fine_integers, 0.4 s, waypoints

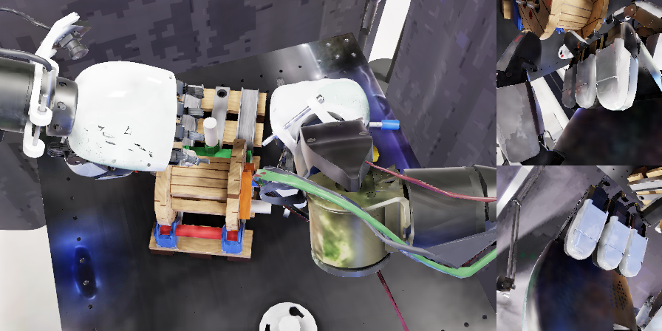R 451 -57 125, 15 44 -89, -92 40 4, 22, tips 33 94 70, 33 46 76, 25 75 6, 39 75 -6, 52 74 -22. L 495 84 163, -6 -9 -99, -17 -98 10, 25, tips 23 -94 69, 22 -42 71, 23 -72 9, 39 -70 -3, 56 -67 -12. Camera 171 74 698, 47 -14 -87, -29 -96 0
45089,-5705,12491,-14889,22947,4151,2219,3283,9398,7044,3334,4614,7555,2458,7476,615,3938,7506,-608,5221,7417,-2231,49544,8442,16277,30341,-2696,-731,2512,2285,-9387,6880,2217,-4180,7070,2272,-7220,874,3925,-7050,-317,5580,-6707,-1215

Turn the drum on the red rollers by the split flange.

45087,-5698,12490,-14887,22943,4142,2787,3288,9345,7029,3335,4638,7545,2461,7477,619,3940,7506,-605,5217,7415,-2236,48705,11662,16788,29173,1534,-1806,3145,2290,-9315,6860,2221,-4237,7049,2276,-7220,881,3925,-7050,-317,5580,-6707,-1216
